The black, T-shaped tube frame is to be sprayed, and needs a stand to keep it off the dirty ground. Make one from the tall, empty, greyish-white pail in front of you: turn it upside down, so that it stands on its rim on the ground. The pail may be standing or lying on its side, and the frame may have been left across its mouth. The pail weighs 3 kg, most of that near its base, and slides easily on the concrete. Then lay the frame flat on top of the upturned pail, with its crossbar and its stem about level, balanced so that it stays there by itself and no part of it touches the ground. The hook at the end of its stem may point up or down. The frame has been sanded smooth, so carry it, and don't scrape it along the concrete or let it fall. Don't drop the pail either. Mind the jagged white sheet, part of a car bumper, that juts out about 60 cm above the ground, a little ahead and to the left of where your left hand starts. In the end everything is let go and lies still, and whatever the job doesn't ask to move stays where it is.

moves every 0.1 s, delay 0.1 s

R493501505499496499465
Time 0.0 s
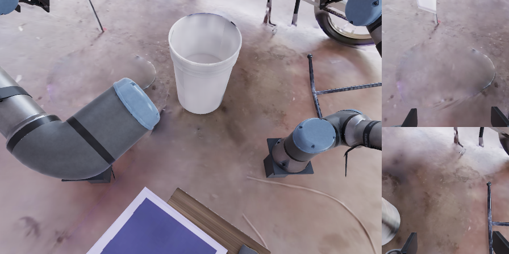C564 R620622424500588548600498503088 L376621413497588548600502503087

R485502510498493499465
R464505523496482497465
R446507535494474496490
R429510546493465495479
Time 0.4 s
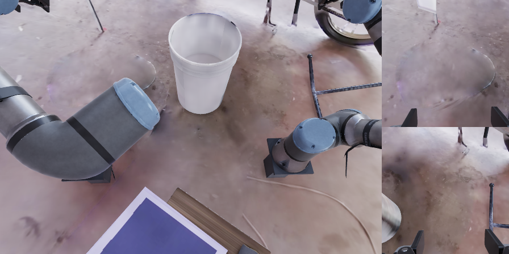C564 R618622425499588547600498507074 L376621413497588548600502503087

R418513553492460495495
R411516556493457495500
R407518557493456496500
R405521557494455496500
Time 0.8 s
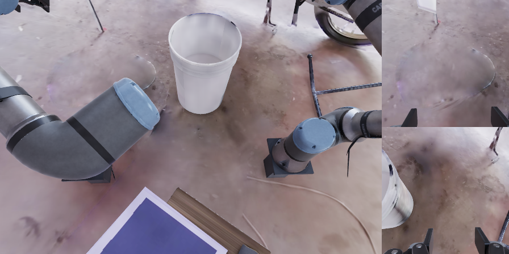C564 R598625438489592539592495539053 L376621413497588548600502503087

R404523556494455497500
R403525555495455498500
R403527554496455499500
R403530552496456500500
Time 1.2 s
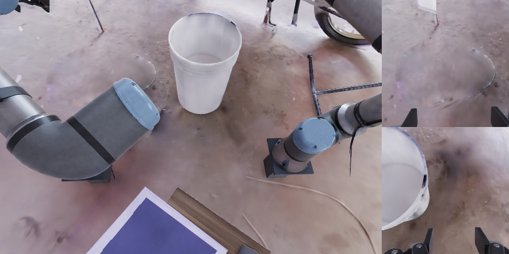C564 R576630451479594528571495570053 L376621413497588548600502503087

R403532550497456501500
R403534548497457502500
R404536547498457503500
R408539543498460504500
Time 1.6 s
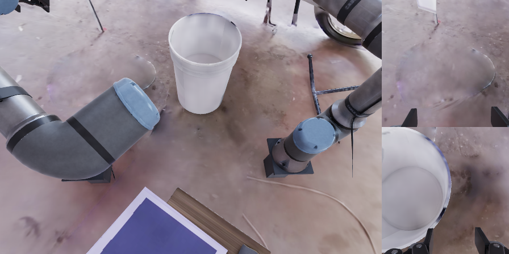C564 R556637462472594517545497589053 L376621413497588548600502503087

R413541540499462504500
R426542533499468504500
R439541527499473504500
R456534519500481503500
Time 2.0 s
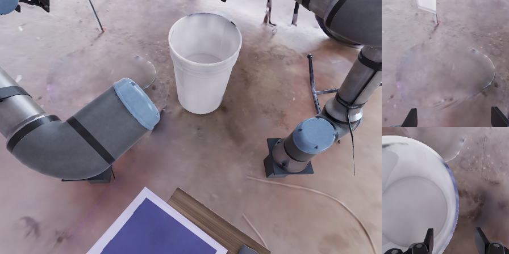C564 R532647473465594504510500599053 L376621413497588548600502503087

R469527513500487502500
R481518507500492501500
R489511504500495501500
R494506502
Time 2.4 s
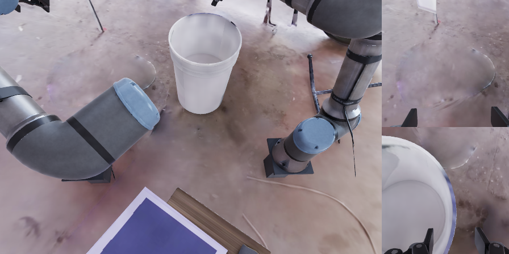C564 R524654477463593499498500600053 L376621413497588548600502503087

R496503501
R498501501
R498501501
hold
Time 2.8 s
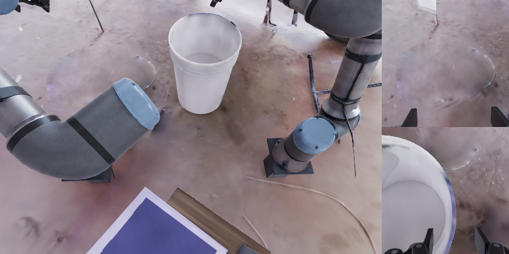C564 R523655477462593498496500600053 L376621413497588548600502503087

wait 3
R497507499
R494513499
R489526498
R485537497
R483544498
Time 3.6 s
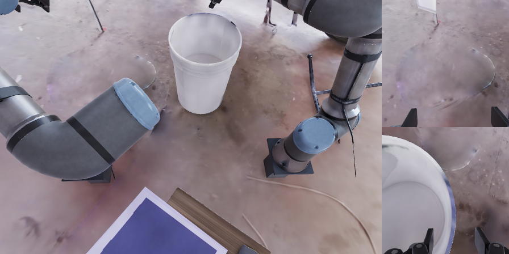C564 R521658478462592498495500600053 L376621413497588548600502503087

R482547498
R483545498
R484542498
R487533498500500499483
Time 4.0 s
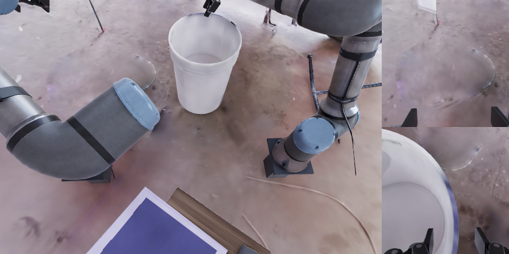C564 R517668477462592498495500600053 L376621413497588548600502503087

R490526499500500499483
R494517499500501499460
R497511499500501500460
R499505499500501500461
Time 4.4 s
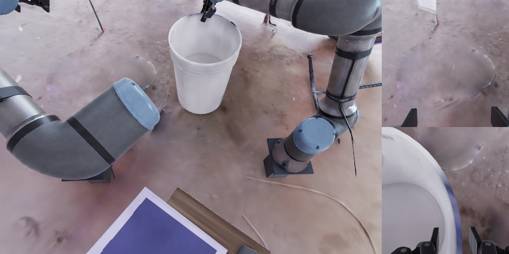C564 R514674477462593499495500600038 L376621413497588548600502503087

R500502499500500500464
R500501499500500500478
R501501499499500500488
R501501499499500500489
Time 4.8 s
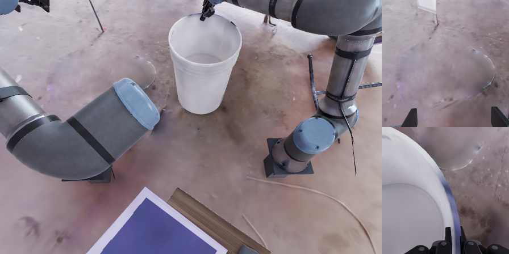C564 R514675477462593499496499600011 L376621413497588548600502503087

R501501499499500500489
R501501499499500499489
hold
hold
hold
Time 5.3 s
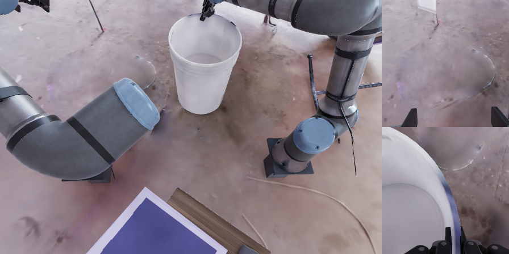C564 R514675477462593498496500600011 L376621413497588548600502503087

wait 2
R501500500
R501499501501500500490
R501495508502500500490
R500491515503500500490
R499488530504500500490
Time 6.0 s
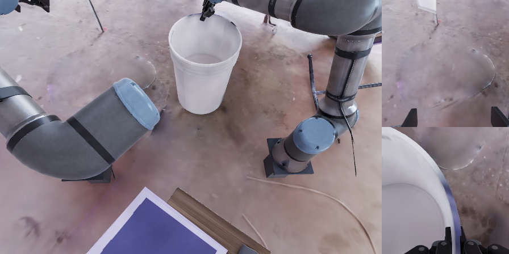C564 R514675477463593498496500600011 L376621413497588548600502503087

R499484543505500500490
R498482555505500501490
R498482564506500501490
R498484569505500501490
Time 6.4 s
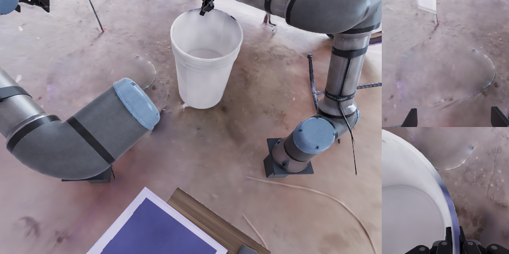C564 R513673486463593501495497600010 L376621413497588548600502503087

R497485572505500501490
R498485573505500501490
R498485573505500501490
R498485574505500501490
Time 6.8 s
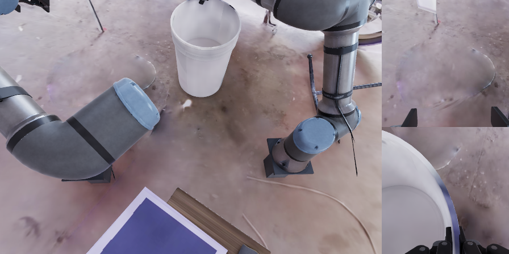C564 R513670502463593504495494600010 L376621413497588548600502503087

R498484574506500501490
R498483573506501500490
R498481573507501500490
R499475556511501501490
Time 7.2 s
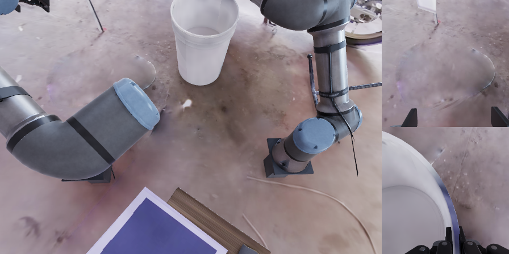C564 R512668520462592507495490599010 L376621413497588548600502503087

R500470539514500501491
R501470512514500501490
R501472491514500501490
R502472470515500501490
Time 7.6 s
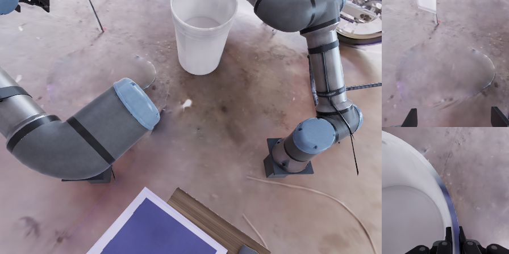C564 R512663530462591515496482598010 L376621413497588548600502503087

R501472455516500501490
R502475445516500501490 L503508503500500498500
R503477439517501502490 L506515506500500495500
R504480436517501502514 L515536514499501489500
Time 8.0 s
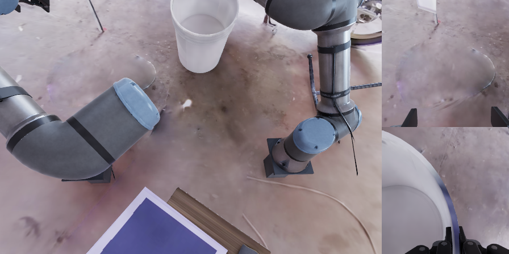C564 R512658521462589526495470595010 L376622414497588548600502503087

R504483434517501502508 L522555522498501483500
R504486433517501501508 L528572528497501477500
R504490432517501501508 L532584532496501474500
R504494430517501501500 L535591533494501472500
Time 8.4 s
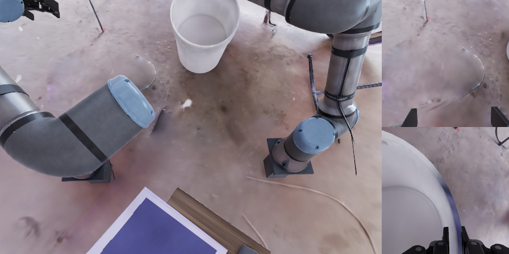C564 R513654506461584538497457590018 L381633418508588547599489503087

R504498428517501501500 L536595533493500471500
R504502425517501500500 L537597533492500471500
R505504424517501499500 L537598533491499471500
R505507421518503497500 L538597534490499471500
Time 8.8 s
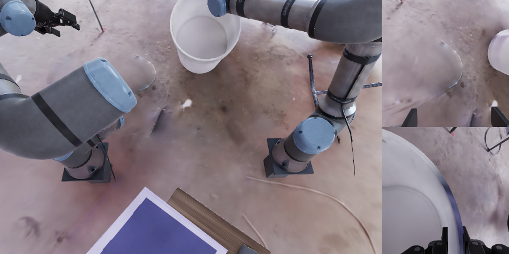C564 R513653489461577550497444583018 L389655426529586542594466503087

R505509420518504496500 L539596535489499471500
R505513419517505495500 L541594537487498471500
R506515418515506495500 L543592539486498472500
R506519418514506495506 L546589542485498472500
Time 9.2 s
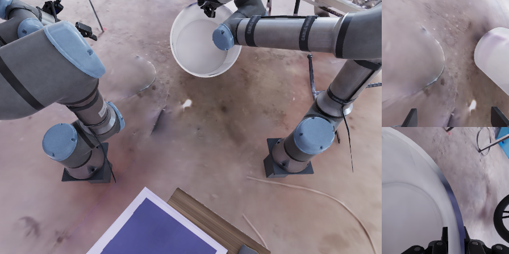C564 R514655470465570562497433574018 L398678435549580535583445508087

R506522419513506495506 L549587545484498473500
R506525420513507495507 L552583548482497473500
R506528421513507495507 L554579552481497474500
R506531423513507495500 L556576555480497475500
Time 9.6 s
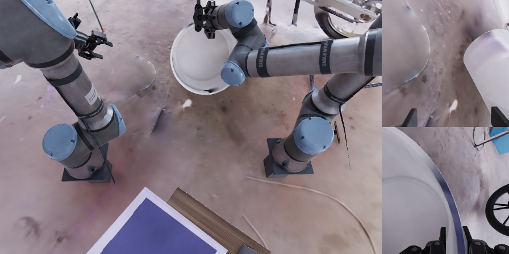C564 R514661450472565571498426567023 L409699446566571526568429518087

R506534424513507495500 L558573557479497476500
R505537426513507496500 L560572559478497476500
R505540428513507496500 L561570559478497477500
R505541432513507496500 L561570560477497478500
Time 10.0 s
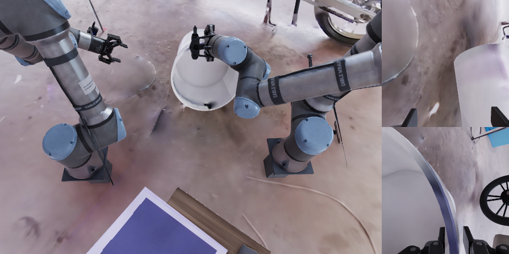C564 R515669432479558578498420559025 L422716460579559517552421532087

R504543435512507497500 L561569559476497479500
R504543440512507497500 L560568557476497480500
R504543444512506497500 L559567555476497481500
R503544447511505498500 L558563547479497484500
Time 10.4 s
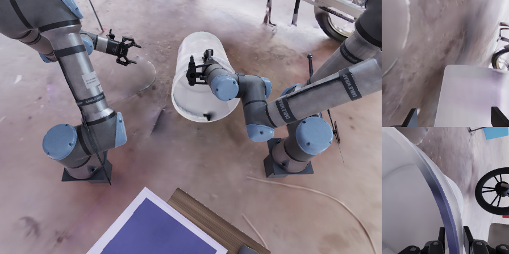C564 R516679417485552584498415553025 L435730473587548510539421547087

R503545449511503499500 L557558541481498486500
R503544454510502500500 L555550530486499490500
R503542459510501500500 L553543521490499493500
R502537466508500500500 L549535513494499496500
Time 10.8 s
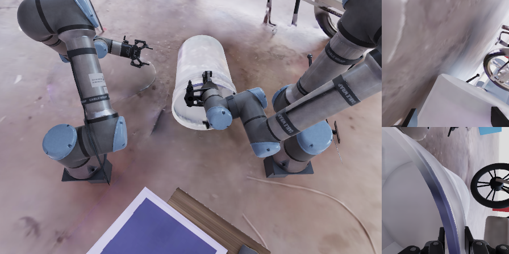C564 R517692403490545589499411545025 L450746485593537504527426562087

R502532472507500500500 L545529508496500498500
R502525480505500500500 L536521505
R502519485504500500500 L528516503
R502513491 L518510501
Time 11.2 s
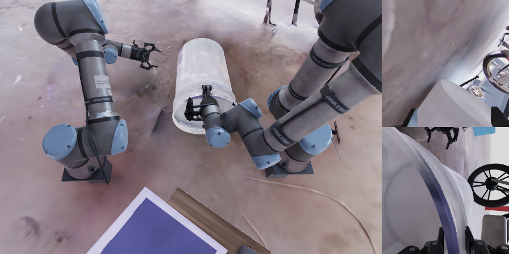C564 R517699396490539592499408539026 L461753487594535503525428565087

R502508495 L511506500
R502504497 L506504500
R502502499 L503502500
R502501500 L501502500
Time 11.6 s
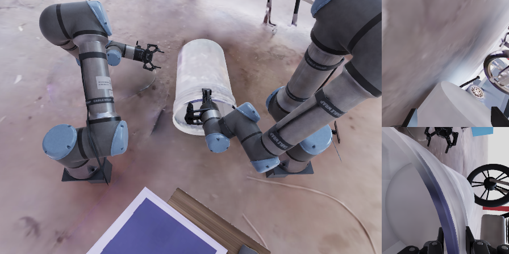C564 R517702394490537592499407537027 L464755487594535502525428565087

hold
hold
R501501500500500500507 L506501496
R501501500500500500507 L512501493
R501501500500500500522 L524501486
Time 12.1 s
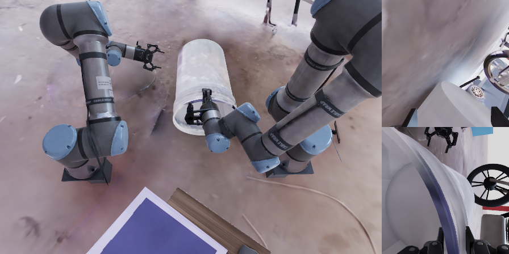C564 R517702394490537592499407537027 L464755487594535502525428565087

R501501500500500500522 L534501480
R500498495500500501517 L534500480
R500497490500500501515 L531500481
R501493477 L521500486
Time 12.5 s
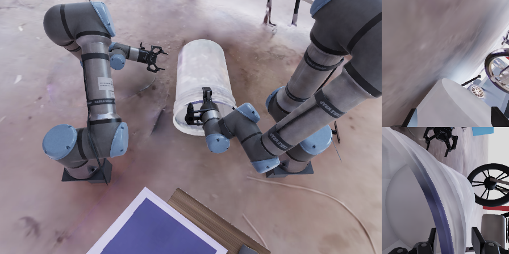C564 R517702393490537592498407537047 L471755484594535503525428565087

R501489465 L513501491
R502484456500500500539 L507501495
R504480451500500500539 L504501497
R509470456500500501539 L502501498
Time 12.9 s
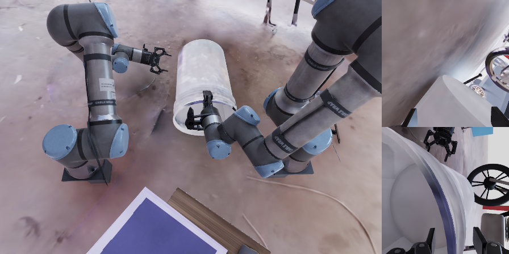C564 R517700386490537592499407538048 L475755481594535503525428565087

R513463463499501501539 L502501498
R521455481497502503525
R528450497494504504509
R536454521487509508500
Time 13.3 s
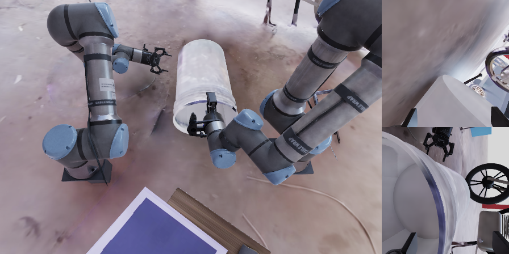C564 R520692377491538592499408538087 L475755481594535503525428565087

R541460540481513511500
R547470559473519515500
R552478573468523518500
R555484583464525520500
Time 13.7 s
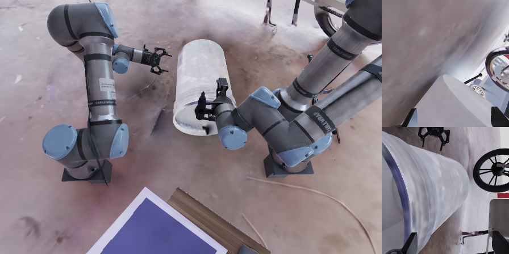C564 R529682385496551586511415551087 L475755481594535502525428565087

R557486589462527522500
R558486592461527523500
R557485594461527524500
R556486595461528525500
